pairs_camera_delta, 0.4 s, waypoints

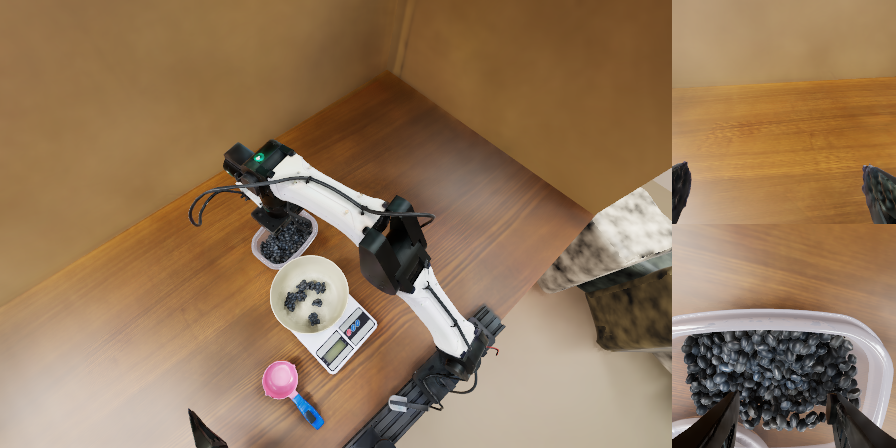R -128 -2 739, -6 37 93, 63 -71 32, 45. L -275 344 500, -58 -68 45, 82 -50 29, 96. Camera 766, 0 -43 -90

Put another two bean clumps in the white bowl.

R: position x=+5 y=+13 z=+33 rotation rx=-1.1 ry=+2.0 rz=-1.8 grip=+1 | L: grip=+1
